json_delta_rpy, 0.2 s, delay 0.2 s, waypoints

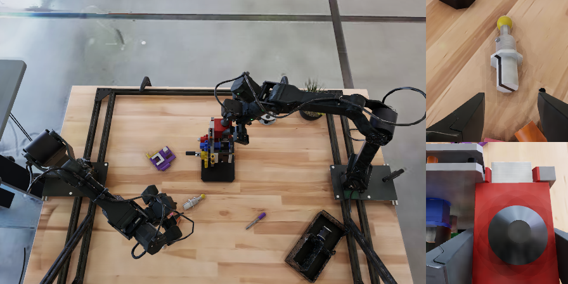R 149 -21 154, 0 61 -80, 100 0 0, 46. L -106 138 50, 38 -59 -71, -84 -54 0, 33. Camera -300 14 1030, 41 1 -91, 1 -100 0

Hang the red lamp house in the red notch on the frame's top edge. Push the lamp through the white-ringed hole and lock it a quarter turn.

{"right": {"position": {"x": 0.0, "y": -0.4, "z": 0.5}, "rotation": {"roll": 0.2, "pitch": -0.3, "yaw": -0.4}, "grip": 0.74}, "left": {"position": {"x": 2.0, "y": -2.0, "z": -2.0}, "rotation": {"roll": 0.6, "pitch": -0.1, "yaw": 0.2}}}
